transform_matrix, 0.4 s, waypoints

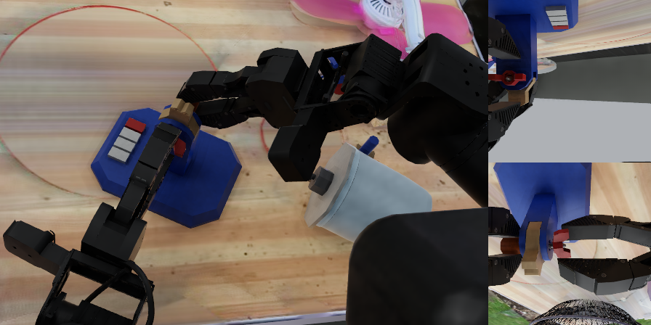R 513 28 113, 36 61 -71, 36 61 71, 21. L 452 67 115, 87 -50 0, -2 -2 100, 57. Camera 4 201 850, 48 -26 -84, -16 -96 21
right matrix: -0.861 0.363 0.356 0.513 0.508 0.605 0.613 0.028 0.007 0.708 -0.706 0.113; gripper: 0.021
left matrix: 0.500 -0.015 0.866 0.452 0.866 -0.020 -0.500 0.067 0.025 1.000 0.003 0.115; gripper: 0.057

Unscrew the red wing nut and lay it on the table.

right matrix: -0.861 0.363 0.357 0.513 0.509 0.604 0.613 0.028 0.007 0.709 -0.705 0.113; gripper: 0.010
left matrix: 0.378 -0.322 0.868 0.449 0.652 -0.573 -0.496 0.068 0.657 0.754 -0.007 0.111; gripper: 0.058
